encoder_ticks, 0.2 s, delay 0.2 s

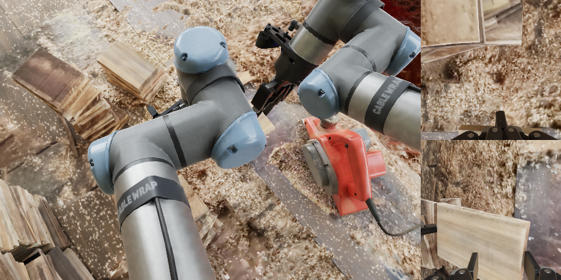R joints -53 -119 -86 -66 126 0, 514 144 140, -36 48 -80, 47 -65 -60, 53. L joints -73 -89 -115 -72 91 -103, 441 268 137, -10 -1 -99, 86 50 -10, 0. Camera 194 281 811, 37 -3 -93, -9 -100 0
1443,699,1068,1303,3487,2052,53,1220,1035,740,1228,3082,871,0

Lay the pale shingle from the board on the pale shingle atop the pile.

1472,727,1053,1320,3491,2096,52,1254,1080,734,1189,3078,899,0
